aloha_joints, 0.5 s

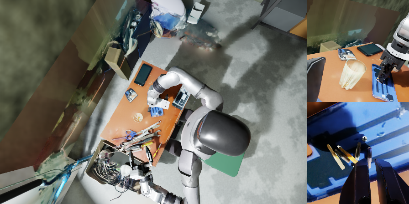R joints -106 -28 128 9 -11 -27 29, 249 -62 23, -1 -1 -100, -21 98 0, 6. L joints 40 61 26 -20 -79 -1 -54, 201 193 191, 65 -76 -1, -71 -62 34, 77. Camera 173 94 933, 9 -19 -98, -90 -44 0
[0.704, 1.064, 0.457, -0.349, -1.375, -0.011, -0.940, 0.95, -1.852, -0.494, 2.227, 0.165, -0.189, -0.472, 0.511, 0.08]

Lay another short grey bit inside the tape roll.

[0.704, 1.064, 0.457, -0.349, -1.375, -0.011, -0.940, 0.96, -1.822, -0.474, 2.233, 0.192, -0.203, -0.459, 0.500, 0.07]
